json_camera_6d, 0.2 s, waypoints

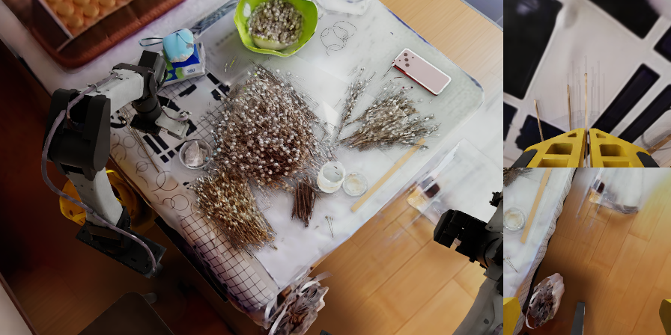R 397 127 788, 19 -3 98, 89 42 -16, 94. L -251 -106 1183, 0 35 93, -33 88 -33, 1. Camera 1088, 0 -37 -93
{"right": {"position": [0.397, 0.127, 0.788], "rotation": [0.411, -0.906, -0.104, 0.892, 0.423, -0.159], "gripper": 0.094}, "left": {"position": [-0.251, -0.106, 1.183], "rotation": [0.942, 0.312, -0.121, -0.334, 0.881, -0.334], "gripper": 0.001}}

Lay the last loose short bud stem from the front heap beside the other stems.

{"right": {"position": [0.397, 0.127, 0.787], "rotation": [0.411, -0.906, -0.105, 0.892, 0.423, -0.159], "gripper": 0.094}, "left": {"position": [-0.254, -0.096, 1.196], "rotation": [0.943, 0.308, -0.125, -0.332, 0.869, -0.366], "gripper": 0.000}}
